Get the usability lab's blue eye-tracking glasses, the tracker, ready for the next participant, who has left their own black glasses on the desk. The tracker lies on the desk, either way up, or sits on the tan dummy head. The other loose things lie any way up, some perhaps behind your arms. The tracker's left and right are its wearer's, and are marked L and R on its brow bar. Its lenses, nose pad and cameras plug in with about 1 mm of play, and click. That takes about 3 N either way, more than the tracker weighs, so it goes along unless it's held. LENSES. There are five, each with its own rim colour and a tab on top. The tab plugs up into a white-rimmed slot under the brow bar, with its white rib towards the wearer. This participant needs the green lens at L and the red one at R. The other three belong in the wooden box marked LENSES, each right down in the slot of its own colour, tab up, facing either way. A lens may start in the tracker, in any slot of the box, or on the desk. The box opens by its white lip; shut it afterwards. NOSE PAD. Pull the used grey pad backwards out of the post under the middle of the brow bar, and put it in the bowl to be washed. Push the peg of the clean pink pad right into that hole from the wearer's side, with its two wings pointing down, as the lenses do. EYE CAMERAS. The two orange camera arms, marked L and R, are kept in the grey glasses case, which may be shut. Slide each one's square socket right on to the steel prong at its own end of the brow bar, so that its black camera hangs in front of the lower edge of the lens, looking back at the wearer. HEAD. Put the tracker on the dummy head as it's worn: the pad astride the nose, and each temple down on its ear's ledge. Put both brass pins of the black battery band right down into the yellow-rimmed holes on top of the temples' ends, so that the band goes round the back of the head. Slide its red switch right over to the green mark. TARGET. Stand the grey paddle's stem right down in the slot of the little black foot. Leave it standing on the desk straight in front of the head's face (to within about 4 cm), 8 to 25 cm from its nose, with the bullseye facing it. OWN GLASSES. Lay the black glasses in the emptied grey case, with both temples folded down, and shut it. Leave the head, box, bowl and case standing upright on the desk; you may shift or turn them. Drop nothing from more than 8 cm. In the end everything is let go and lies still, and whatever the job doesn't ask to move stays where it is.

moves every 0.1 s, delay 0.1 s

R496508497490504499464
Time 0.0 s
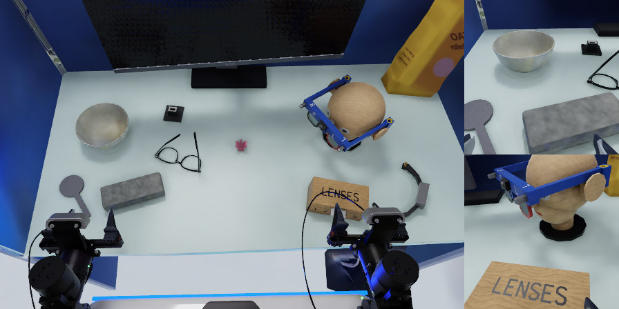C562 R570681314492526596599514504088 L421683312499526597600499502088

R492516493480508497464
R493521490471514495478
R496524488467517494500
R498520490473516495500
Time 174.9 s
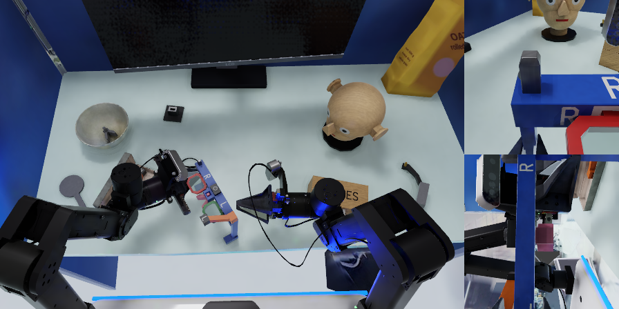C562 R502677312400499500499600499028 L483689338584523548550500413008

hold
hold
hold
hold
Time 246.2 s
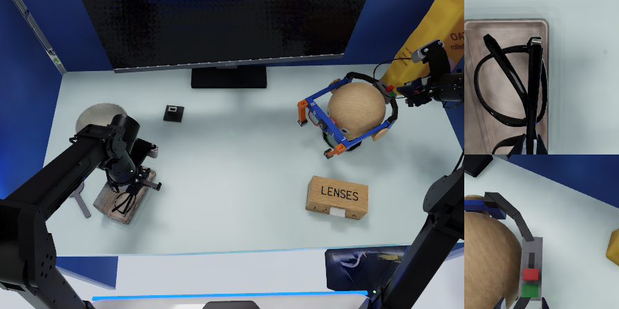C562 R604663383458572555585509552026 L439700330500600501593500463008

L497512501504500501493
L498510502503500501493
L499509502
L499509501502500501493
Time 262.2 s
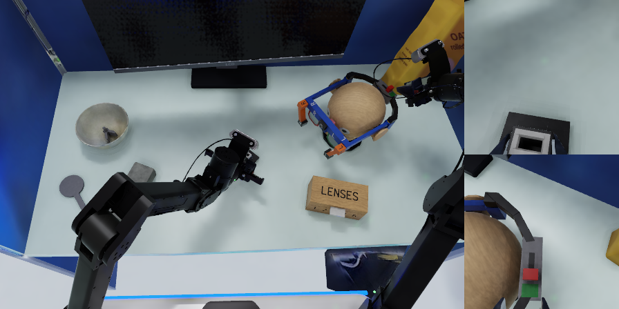C562 R604663383458572555585509552026 L515706358548553569582499443030

L548486476504515497490
L536489482504512497490
L520488493504506497490
L509488501504502497490
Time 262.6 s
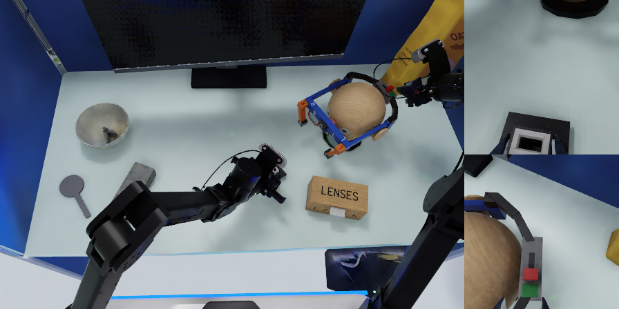C562 R604663383458572555585509552026 L530706347561553559570499429030

L505487505504500496490
L505487506504500496490
L505487505504499496490
L505486505504500496490
L503488505503499497490
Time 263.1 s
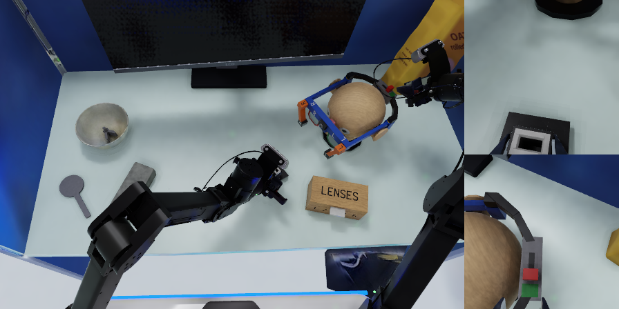C562 R604663383458572555585509552026 L531705347562552559569499428030

L502492503
L501495502
L500496502
L500497501
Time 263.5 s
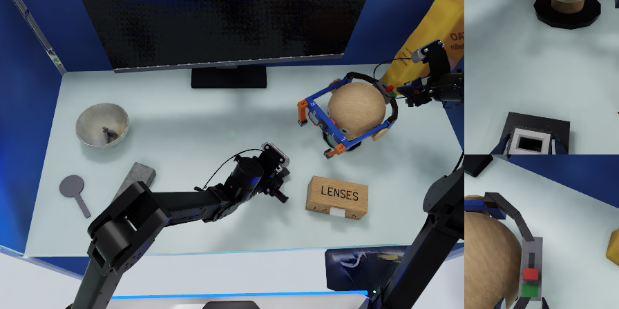C562 R604663383458572555585509552026 L532703347563550560569499428030

L500498500
hold
hold
hold
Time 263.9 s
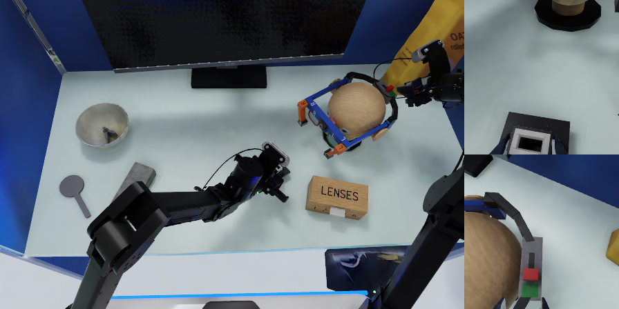C562 R604663383458572555585509552026 L532703348563549560569499428030

hold
L500503500500502500490
L500506500500504500490
L501509499500505499490
L500512499500504500490
L500515497499503501490
L501514497
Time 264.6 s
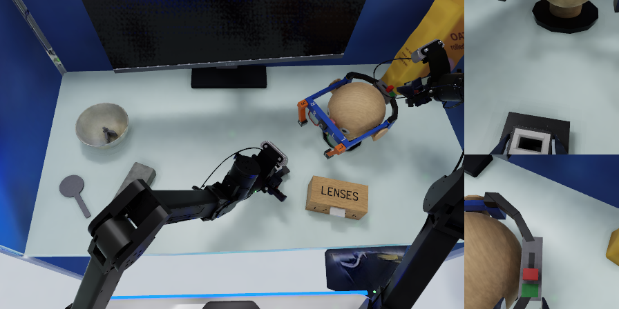C562 R604663383458572555585509552026 L532704348566547559567499426030

L501512497
L500509497
L500507497
L500507497500502501514
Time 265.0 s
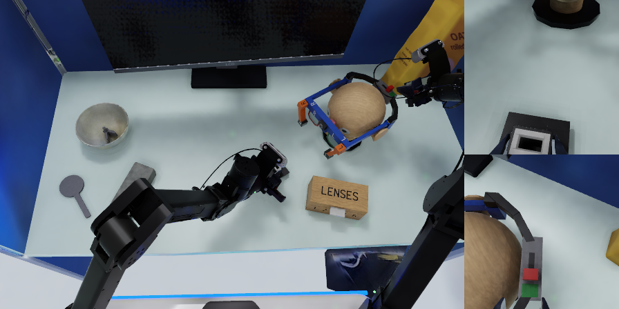C562 R604663383458572555585509552026 L532705349566547559567499426030

L500507497499502501514
L500507497499501501511
L499507498
L499505499
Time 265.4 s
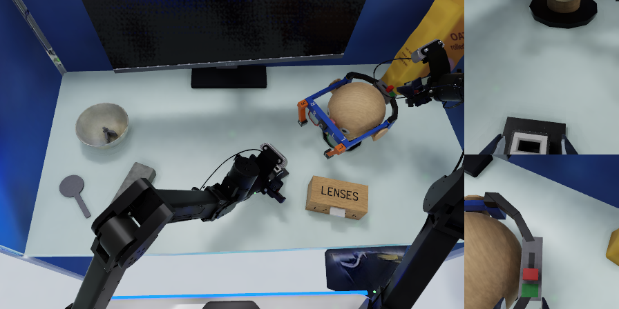C562 R604663383458572555585509552026 L532706348566547558566499425042

L499503499
L500502500
L500501500
hold
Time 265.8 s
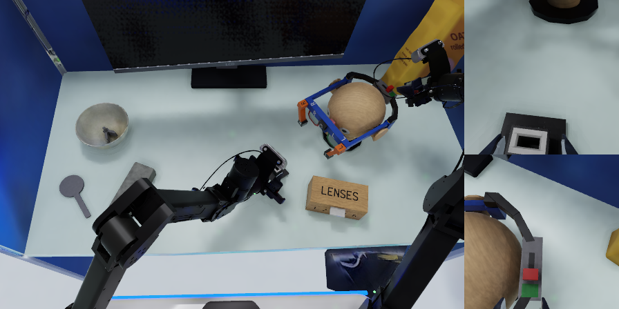C562 R604663383458572555585509552026 L532707348566548558566499425042

hold
hold
R494501484496505499540 L490494493
R488503469492510499540 L481488486
R480502455492514498540 L467484494494495500500
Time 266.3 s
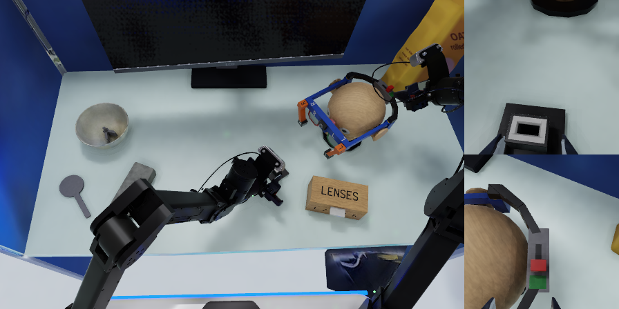C562 R603665378460574554586511549050 L529707346565550557566499425042

R476504448493516497528 L457485506488491500500
R474507445496515497516 L441493515482486503484
R474508446498514496505 L433500516479484506484
R474509447501513496500 L431500514480484506491
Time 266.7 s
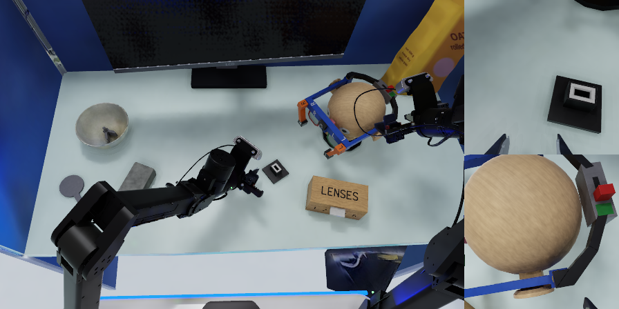C562 R592666356471580553594512533086 L512702349557559557575491435032

R473510447504512497500 L432498513482484506500
R474512447508512498500 L432494510484483506500
R474513447511512498500 L432493507485483505500
R476514450520513500500 L431493503485483505500
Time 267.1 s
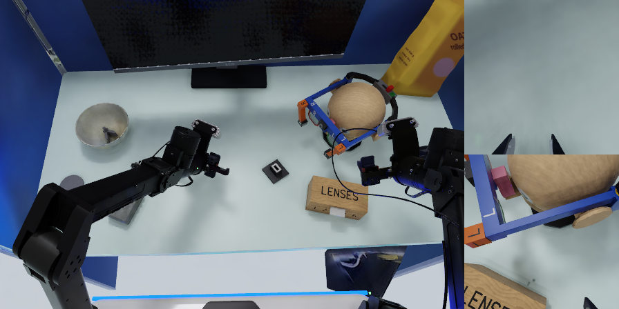C562 R580670333482577561598507520087 L485700355539575553589486456027

R477515452528514503500 L430494500485482504500
R484509468533513507500 L430496494486481504500
R491502482535512510500 L430497491486480503500
R497497494529509510500 L430500486485479503500
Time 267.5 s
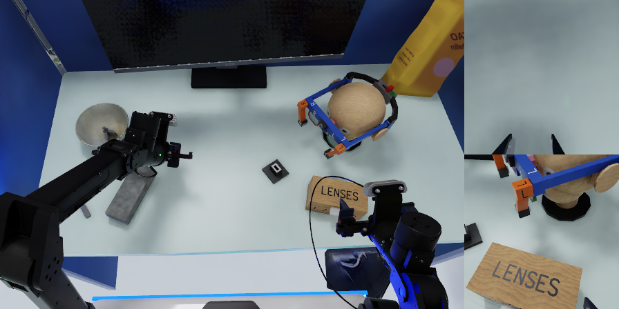C562 R570676315488550586599506510087 L458698356522586547597485482027

R501495500521507509500 L430502483485478503500
R503494502512505505500 L432505477484477503500
R503496502505504502500 L433506473483476502500
R503498502502503500500 L436508467482476501500
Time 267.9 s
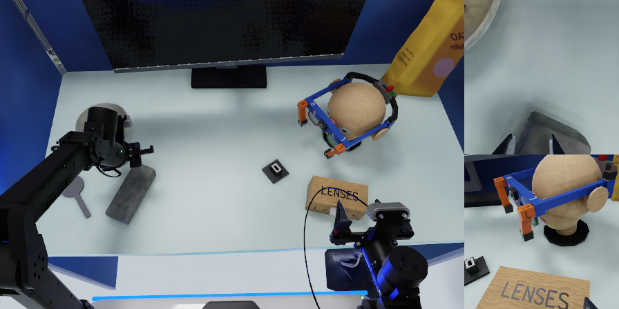C562 R569675314490528596599513506087 L431699350507594534598488513027

R503499502 L437509464482475500500
R503499501 L444511460481476500500
R503499501 L449511458481477499500
R502500501 L462509464484482499500
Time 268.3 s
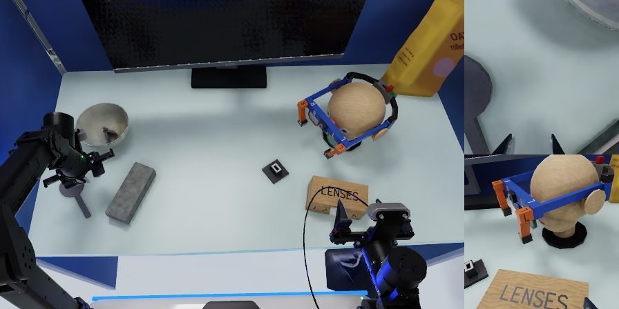C562 R570675314492527596599513505087 L408702339500599514589494545027

L472507471487486499500
L487504484493492499500
L497502492496497499500
L501500496
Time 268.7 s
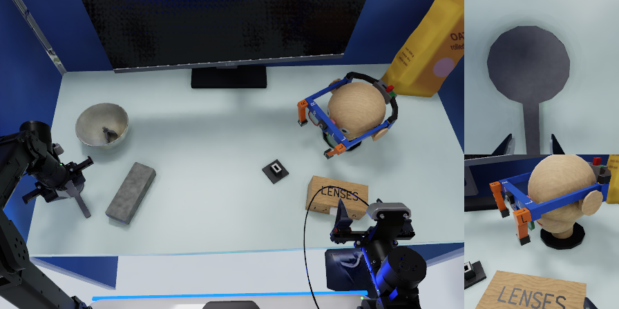C562 R570675314493526596599513504087 L398704331499600502581499558027

L501500496
L501501496
L501501496
L501501497
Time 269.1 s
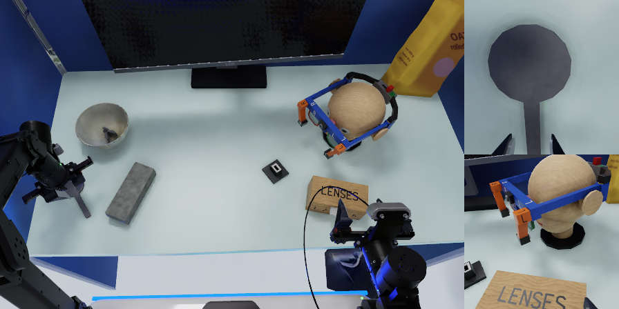C562 R570675314493526596599513504087 L399704330500600501581500558027

L500500498
hold
hold
hold
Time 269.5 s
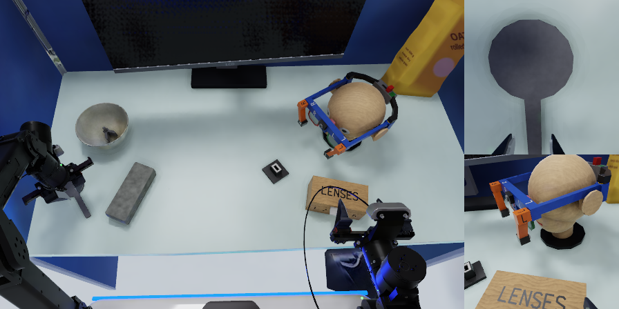C562 R570675314493526596599513504087 L399704330500600500581500559027

hold
L499509500
L499519500
L499522501
L498519502
L498510502
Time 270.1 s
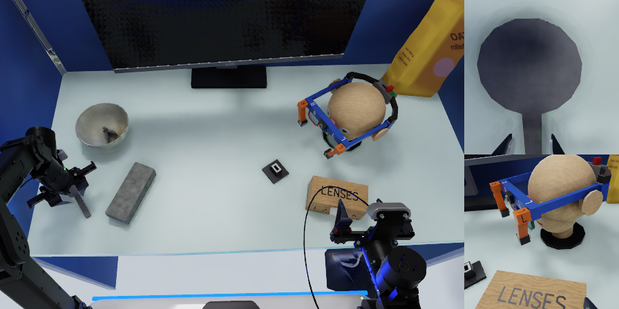C562 R570675314493526596599513504087 L399710330500600499581500559027

L499504501
hold
hold
L500501500501500501473
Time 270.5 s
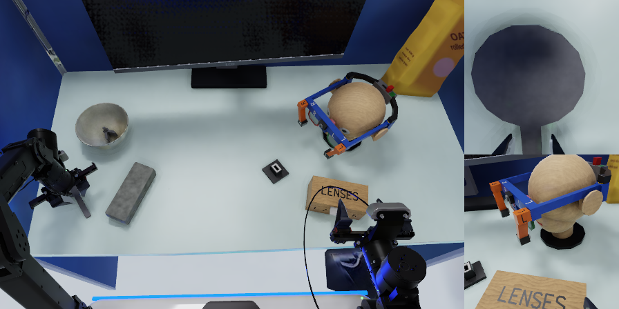C562 R570675314493526596599513504087 L398711330500600500581500559027

L500500500501500501473
L500499500500500500487
L500499501500500500487
L500499500500500500488
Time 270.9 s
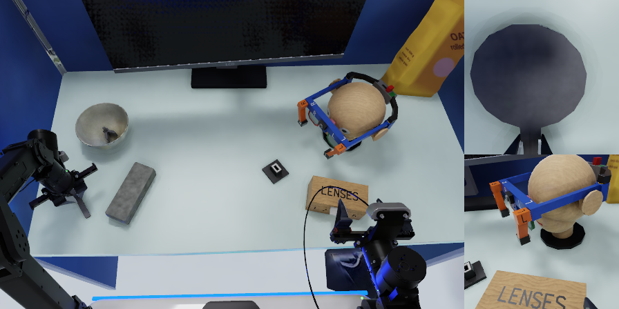C562 R570675314493526596599513504087 L398712330500600500581500559014

L501486500
L502473501501500500490
L519467511507505499490
L536471519512510498490
L554475527517515496490
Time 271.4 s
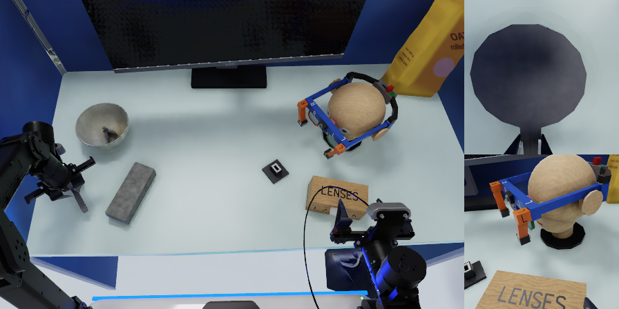C562 R570675314493526596599513504087 L402703332499600505583498556014

L560478532520518495490
L564482534521520494490
L566485534521521494490
L567488532521522495490
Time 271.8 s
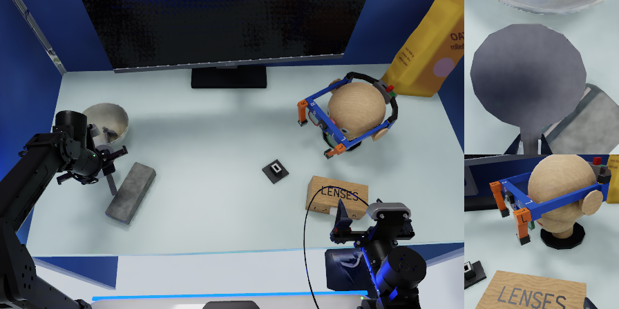C562 R570675314493526596599513504087 L424695343508596528593483533014

L568489531521523496490
L569491528521524496490
L571492527521524496490
L572495522521523495490
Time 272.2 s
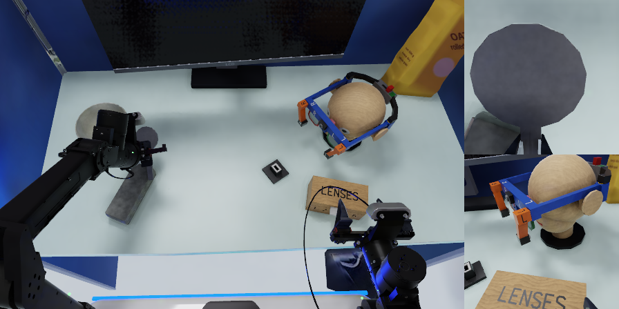C562 R570675314493526596599513504087 L450692352523586545597475499014

L573495519522523494490
L574494515522522494490
L575492512523522493490
L576490506524521491490
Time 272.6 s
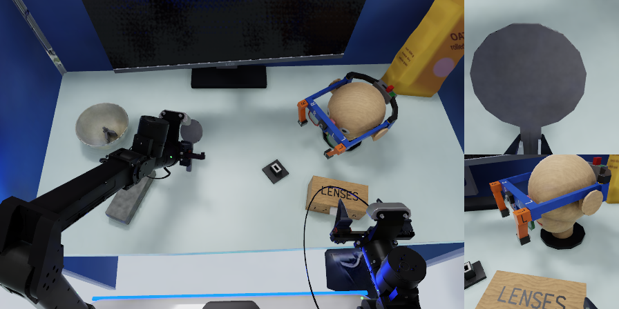C562 R570675314493526596599513504087 L477693357542572555590474466014

L575488502524521490490
L575484496526520488490
L574481492527520487490
L572477486531519484490
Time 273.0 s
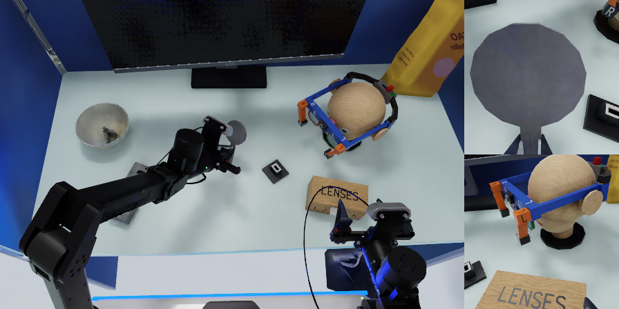C562 R570675314493526596599513504087 L505692356564550559575478437014

L569473481534519481490
L551473481533515481490
L535475483530510482490
L518486490521505487490
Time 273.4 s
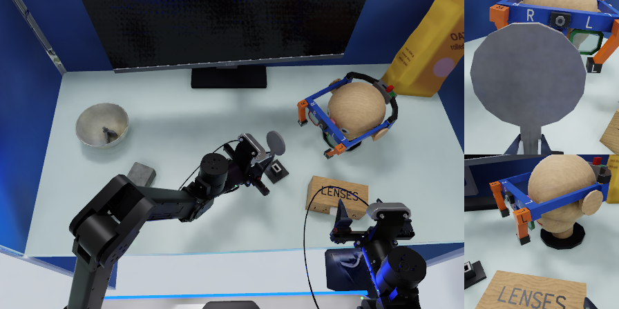C562 R570675314493526596599513504087 L528688348582515555556491418014

L508498495513503492490
L503497498507502495490
L502493498505502497490
L502490499504501497490
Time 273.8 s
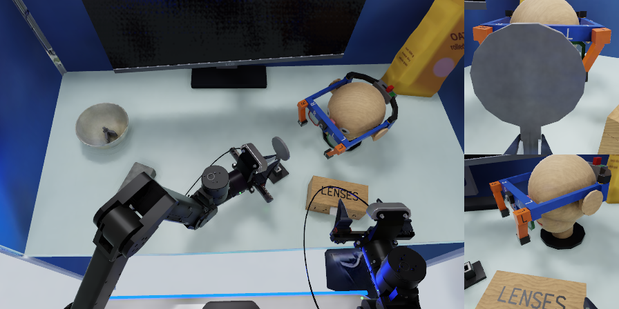C562 R570675314493526596599513504087 L530689347584502554554497416014

L502492499503501498490
L502493499503501498490
L501494499503501498490
L501495499
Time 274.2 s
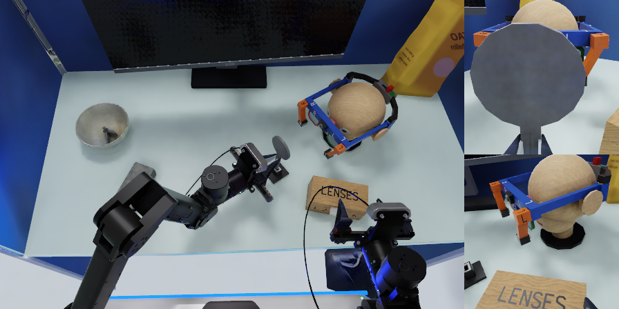C562 R570675314493526596599513504087 L530688347584500554554498416014

L501498499
hold
hold
hold
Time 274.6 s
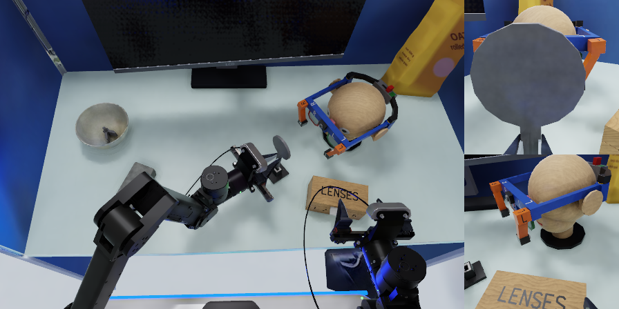C562 R570675314493526596599513504087 L531687347585499553553499415014

hold
L501503501500498500490
L501506502499497500490
L500507502499496501490
L498507503499496500490
L499507503500496500490
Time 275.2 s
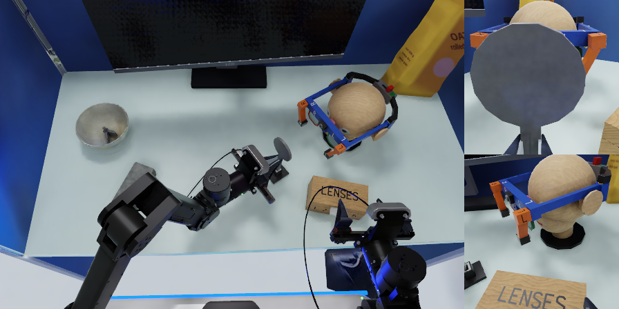C562 R570675314493526596599513504087 L531689347584499554554499416014

L499507503499497500490
L499507502
L499510502
L499511501
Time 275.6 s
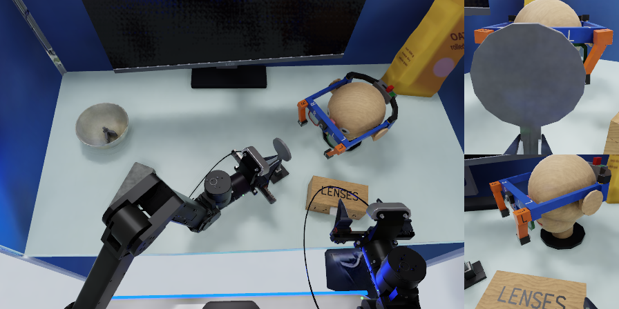C562 R570675314493526596599513504087 L531691347582499557557499418014

L499508501
L499506501
L499506501
L499506501
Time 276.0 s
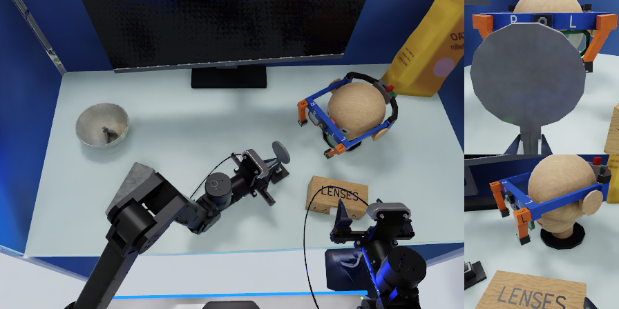C562 R570675314493526596599513504087 L531694347582500557557499418014

L499506501
L499506501499499501490
L499505501
L499507501
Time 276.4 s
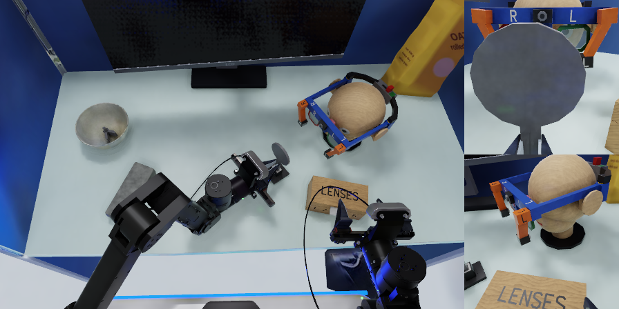C562 R570675314493526596599513504087 L531696347582499557557499418014

L498508501
L498507500
L498507501497499502490
L498507501497499502490
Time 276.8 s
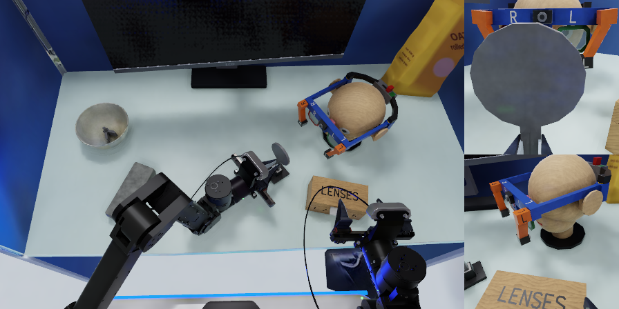C562 R570675314493526596599513504087 L531696347582499557557499418014

L498508501497499502490
L498508501497499502490
L498507500498499502490
L499507500498500502490
L499507500498500502490
L499507500498500502490
L499507500
L500503500
L500499500500500500490
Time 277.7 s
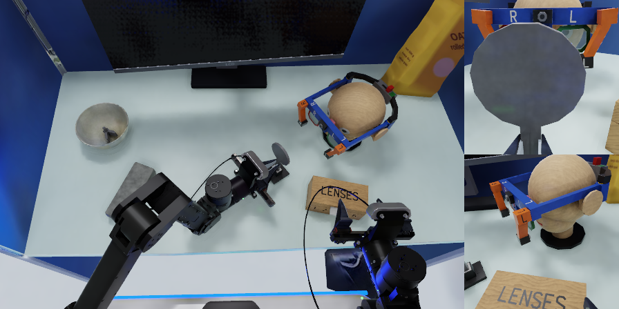C562 R570675314493526596599513504087 L531696347582499557557499418014

hold
hold
L500500500501500500514
L500500500501500500513
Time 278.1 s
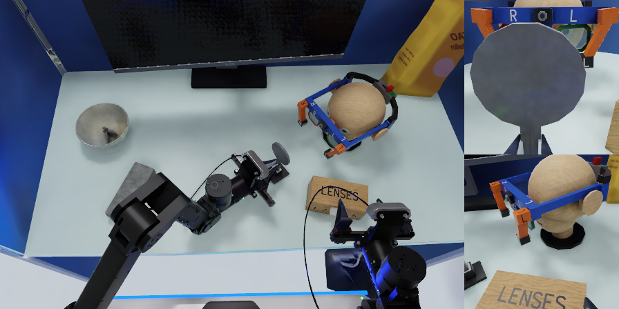C562 R570675314493526596599513504087 L531696348582500557557499418015

L500499500501500499510
L501487501504500496500
L501485501504500496500
L501490501502500498500
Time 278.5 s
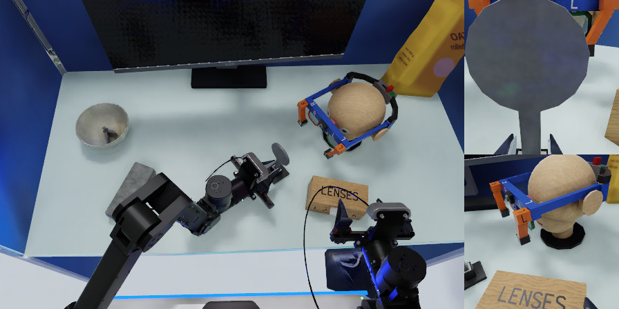C562 R570675314493526596599513504087 L531698347582502557557498418025

L489493494
L477494486
L463487487500495500500
L454480492500491500500
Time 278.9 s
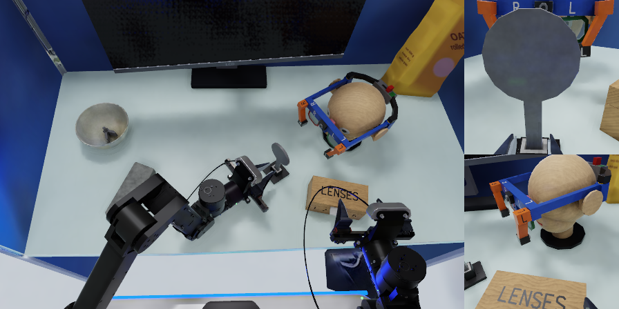C562 R570675314493526596599513504087 L525697344581503558558498419025

L444472495499486501540
L437472495498484502540
L434475492497483502540
L434481489495483503529
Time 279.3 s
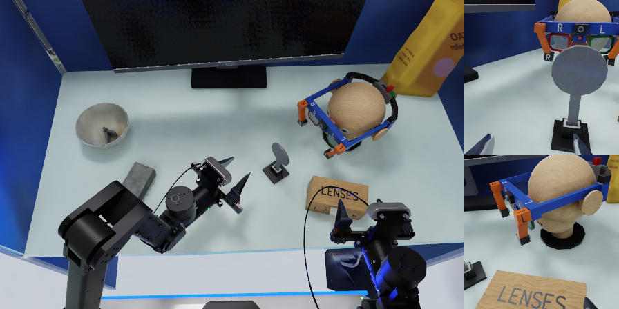C562 R570675314493526596599513504087 L503686341570504571571499430065

L434485485494483503517
L433487483494483503506
L433492480494483503500
L434495478493482503500
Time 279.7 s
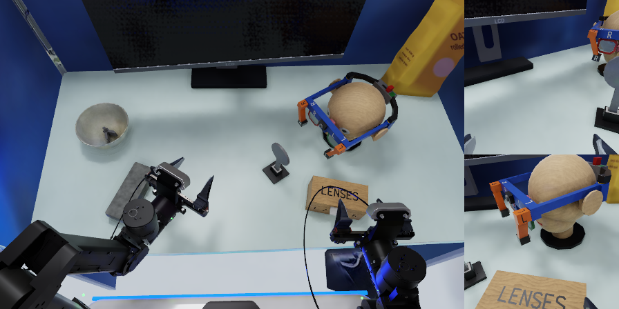C562 R570675314493526596599513504087 L477677335552509585585498448087

L434499475492482503500
L434502473492482504500
L434508471491482504500
L434512469489481503500
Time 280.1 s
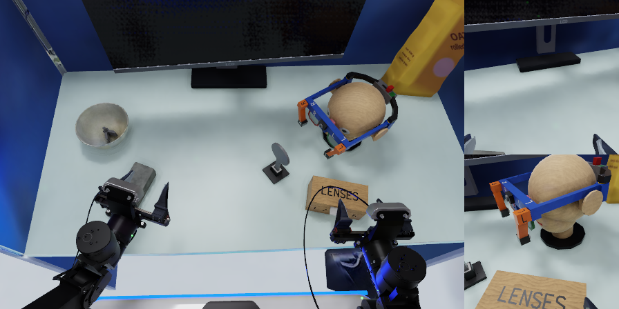C562 R570675314493526596599513504087 L452671326530512595595498470087

L438517469488482503500
L441520470488483503500
L457520477489488502500
L470514483491492501500
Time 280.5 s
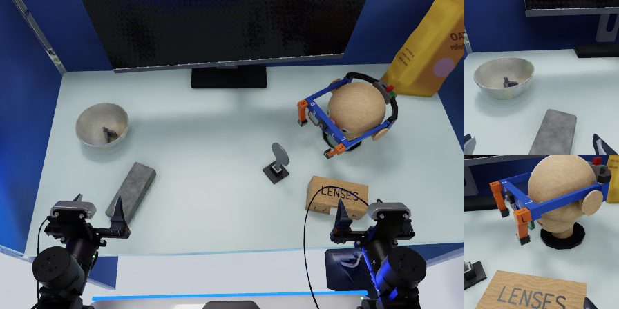C562 R570675314493526596599513504087 L426673315503520598600498497087

L487508491495497500500
L498504496
L503502499
L502502499
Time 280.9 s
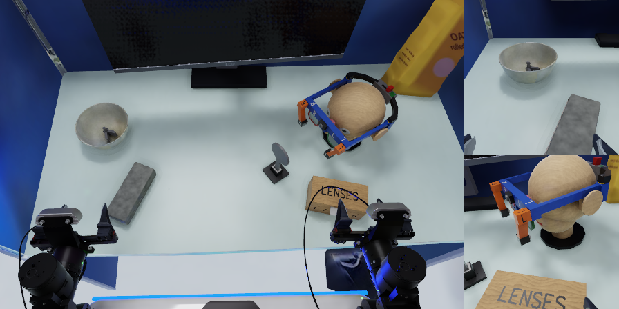C562 R570675314493526596599513504087 L420675312497525597600499503087

L502502500
L502502500
hold
hold
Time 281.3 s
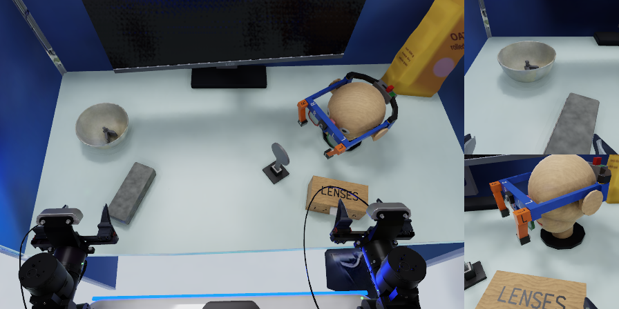C562 R570675314493526596599513504087 L421675312498525597600498502087

hold
hold
hold
hold
